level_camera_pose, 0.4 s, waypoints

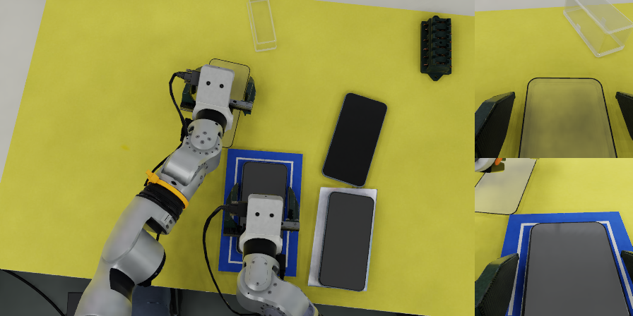R 41 947 137, 7 48 87, 100 0 -8, 79. L -20 950 329, 19 49 85, 98 0 -22, 79. Camera 976, 0 98 20, 100 0 0
R510737284507548587600500492079 L495737332519549585598500478079

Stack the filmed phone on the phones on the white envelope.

R510740284507549587600500492079 L495737332519549585598500478080
